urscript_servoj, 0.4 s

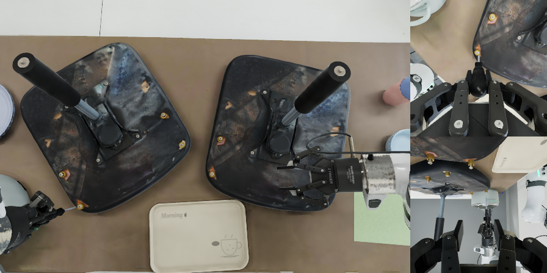R joints -7 -9 5 -134 68 100 56, 449 -181 238, -7 91 -42, -100 -7 1, 45. L joints 58 -63 -45 -138 -40 87 -23, 358 369 245, 3 0 -100, 83 -56 2, 26. Camera 450 15 874, 15 -1 -99, 1 -100 1
servoj([-0.1142, -0.1559, 0.0839, -2.3419, 1.1781, 1.7406, 0.9785]) # right
rq_move(123) # right
servoj([1.0131, -1.0937, -0.7868, -2.4053, -0.7042, 1.5121, -0.4036]) # left
rq_move(179) # left

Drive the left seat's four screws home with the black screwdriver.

servoj([0.9425, -1.0060, -0.7059, -2.3558, -0.6377, 1.5252, -0.7207]) # left
rq_move(255) # left
